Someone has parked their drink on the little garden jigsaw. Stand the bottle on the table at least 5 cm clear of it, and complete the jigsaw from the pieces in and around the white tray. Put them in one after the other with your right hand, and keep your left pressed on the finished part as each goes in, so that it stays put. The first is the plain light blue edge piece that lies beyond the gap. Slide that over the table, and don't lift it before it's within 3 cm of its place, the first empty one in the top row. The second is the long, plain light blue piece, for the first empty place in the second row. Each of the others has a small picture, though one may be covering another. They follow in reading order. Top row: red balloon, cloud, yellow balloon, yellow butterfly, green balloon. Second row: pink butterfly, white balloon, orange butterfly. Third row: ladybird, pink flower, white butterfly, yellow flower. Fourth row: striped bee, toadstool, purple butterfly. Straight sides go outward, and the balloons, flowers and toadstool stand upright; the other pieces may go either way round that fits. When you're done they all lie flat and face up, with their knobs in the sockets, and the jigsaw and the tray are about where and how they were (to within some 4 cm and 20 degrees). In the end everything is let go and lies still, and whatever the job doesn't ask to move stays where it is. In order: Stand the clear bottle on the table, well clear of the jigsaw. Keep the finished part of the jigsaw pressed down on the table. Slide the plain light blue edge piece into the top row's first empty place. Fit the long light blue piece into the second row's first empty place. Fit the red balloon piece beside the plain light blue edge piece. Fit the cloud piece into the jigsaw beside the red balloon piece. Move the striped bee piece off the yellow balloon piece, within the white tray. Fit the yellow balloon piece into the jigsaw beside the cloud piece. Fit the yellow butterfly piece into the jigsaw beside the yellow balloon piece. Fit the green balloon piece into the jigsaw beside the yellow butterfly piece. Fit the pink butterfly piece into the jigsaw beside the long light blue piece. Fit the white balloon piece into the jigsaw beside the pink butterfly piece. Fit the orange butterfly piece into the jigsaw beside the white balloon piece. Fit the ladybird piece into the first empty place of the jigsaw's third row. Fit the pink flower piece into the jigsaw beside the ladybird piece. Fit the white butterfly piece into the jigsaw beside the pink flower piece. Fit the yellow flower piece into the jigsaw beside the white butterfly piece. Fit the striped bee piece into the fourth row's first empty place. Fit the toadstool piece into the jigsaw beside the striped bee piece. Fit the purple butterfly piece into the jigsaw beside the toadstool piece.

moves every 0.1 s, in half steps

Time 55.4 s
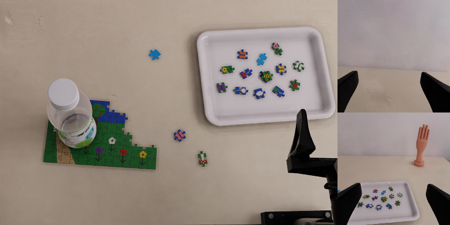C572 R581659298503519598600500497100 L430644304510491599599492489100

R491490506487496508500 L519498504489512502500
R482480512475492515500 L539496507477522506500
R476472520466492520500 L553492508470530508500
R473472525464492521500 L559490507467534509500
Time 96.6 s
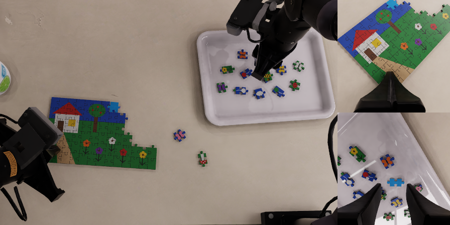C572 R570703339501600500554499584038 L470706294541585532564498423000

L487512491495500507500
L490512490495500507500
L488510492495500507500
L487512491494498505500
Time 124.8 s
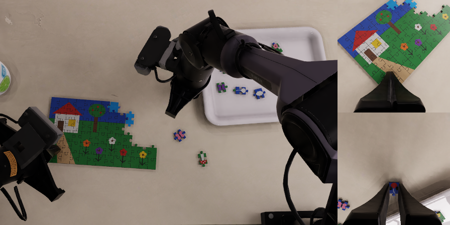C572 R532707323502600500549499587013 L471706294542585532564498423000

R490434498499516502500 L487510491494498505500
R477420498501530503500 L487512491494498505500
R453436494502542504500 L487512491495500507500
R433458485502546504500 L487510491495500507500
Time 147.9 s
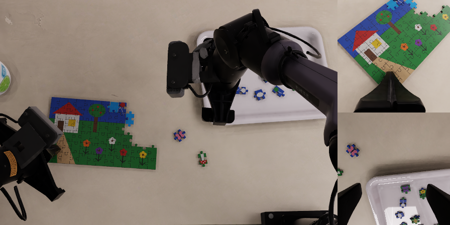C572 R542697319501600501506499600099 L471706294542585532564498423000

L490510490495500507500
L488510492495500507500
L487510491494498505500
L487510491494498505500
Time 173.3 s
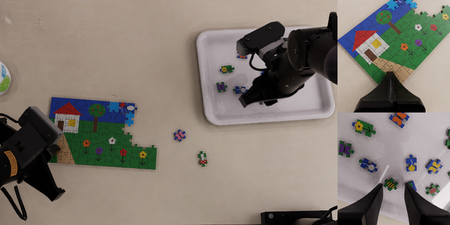C572 R571704320501600500592499538033 L471706294542585532564498423000

R499490497501644503500 L487510491495498507500
R499490497501644503500 L488510489495500507500
R499490497502644504500 L487510491495500507500
R499490497501644506500 L487510491494498505500
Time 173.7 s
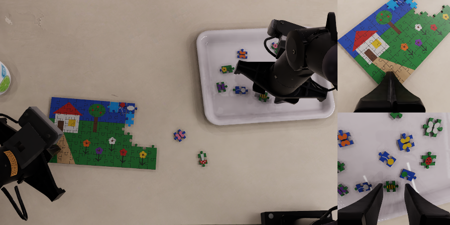C572 R570704320501600499591499458033 L471706294541585532564498423000

R501464523502604504500 L487510491494498505500
R503438546501566503500 L488512489494500505500
R501452554502536501500 L488512489494500505500
R505480545500524500500 L488510489494500505500
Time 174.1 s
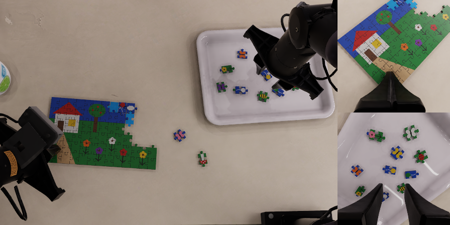C572 R569698328500600501569501427033 L471706294542585532564498423000

R507504529497518501500 L487510491495500507500
R508512520496514499500 L487510491495500507500
R508506513497510501500 L487510491495500507500
R505506506497510501500 L487510491495500507500
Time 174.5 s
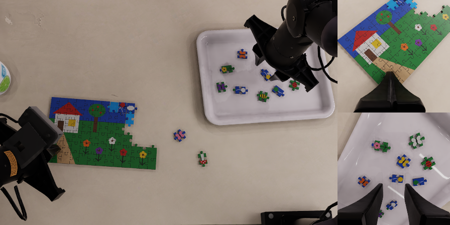C572 R569700332500600500564500423033 L471706294542585532564498423000

R506510502497510501500 L487510491495500507500
R506512499498512499500 L487510491495498507500
R506514499500512500500 L487512491494498505500
R504512501502512501500 L487512491494498505500
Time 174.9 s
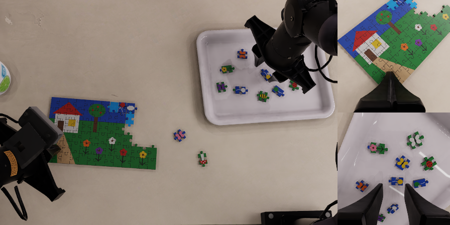C572 R569703332500600499560499420033 L471706294541585532564498423000

R504508498500508500500 L487510491494498505500
R505504493 L488510489495500507500
R506502492 L488510489495500507500
R506502492 L487510491495500507500
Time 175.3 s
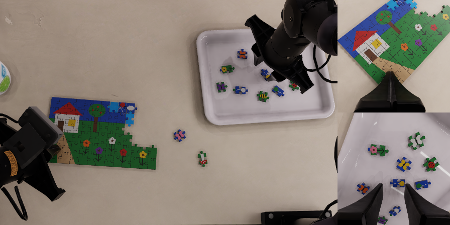C572 R569703332500600500558500418033 L471706294541585532564498423000

R506502492 L487510491494500505500
R505500493 L487510491494500505500
R503500495 L488510489494500505500
L488512489495500507500
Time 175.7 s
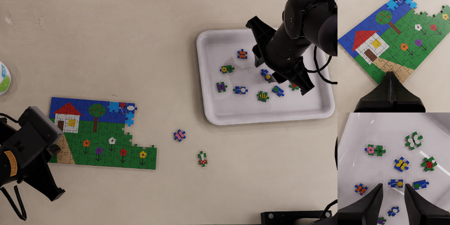C572 R570704332500600499557499418033 L471706294542585532564498423000

L488512489495500507500
L487510491495498507500
L487510491495498507500
L487510491494500505500
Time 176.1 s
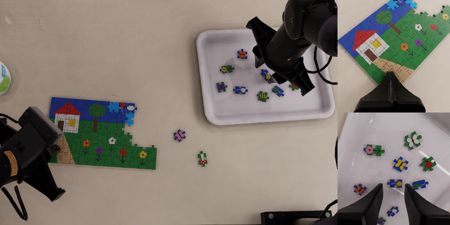C572 R570704331500600499557499418033 L471706294541585532564498423000

L487510491494500505500
L488510489494500505500
L488510489495500507500
L487510491495498507500
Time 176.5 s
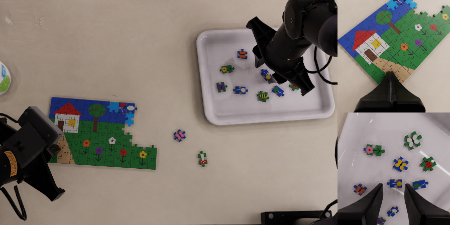C572 R570704331500600499557499418033 L471706294542585532564498423000

R498506499 L487512491495498507500
R498512496 L487512491494498505500
R499518497 L487510491494500505500
R497520501 L488510489495500507500
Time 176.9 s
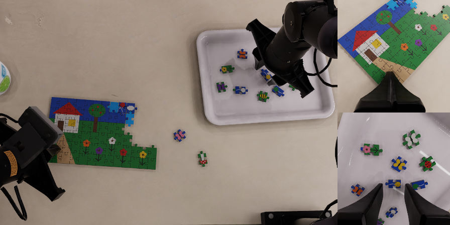C572 R570705331500600499557499418033 L471706294542585532564498423000

R499522502 L488510489495500507500
R497522501 L487510491495500507500
R498518499 L487510491494500505500
R498512499 L487510491494500505500
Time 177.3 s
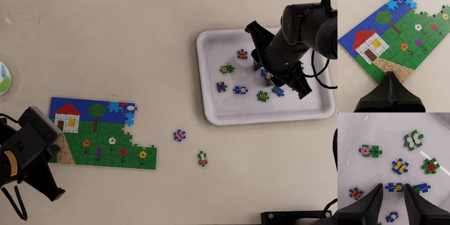C572 R570707331500600499557499418033 L471706294542585532564498423000

R498508499500500500484 L488510489494500505500
R498508499500500500484 L488512489495500507500
R498508499500498500492 L488512489495500507500
R498506499500498500495 L487510491495500507500
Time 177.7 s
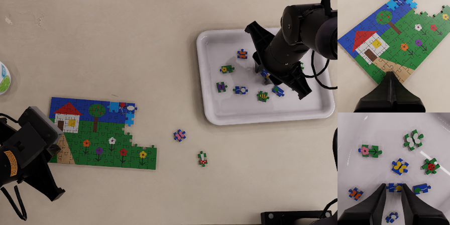C572 R570707331500600500557500418023 L471706294542585532564498423000

R498506499500498500495 L487510491495498507500
R498506499500500500495 L487510491495498507500
R498498499500500500505 L487510491495500507500
R498488499 L487510491494500505500
